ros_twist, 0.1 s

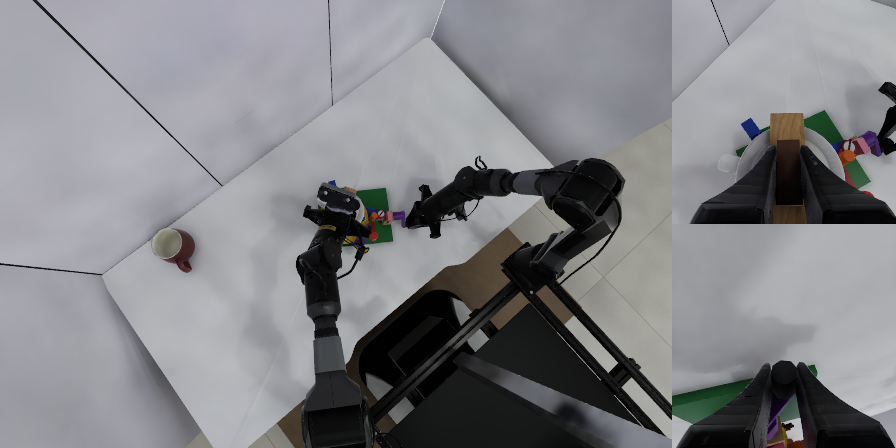R 266 -149 37, 11 52 -85, -82 53 22, 17. L 388 -4 210, 37 -59 -72, -85 -53 0, 16. Camera 240 140 1022, 15 -12 -98, -63 -78 0

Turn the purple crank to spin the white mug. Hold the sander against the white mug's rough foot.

right_twist: {linear: {x: 0.012, y: 0.009, z: 0.031}, angular: {x: 0.02, y: -0.04, z: -0.01}}
right_gripper: {position: 0.002}
left_twist: {linear: {x: 0.000, y: 0.000, z: 0.000}, angular: {x: 0.00, y: 0.00, z: 0.00}}
left_gripper: {position: 0.000}
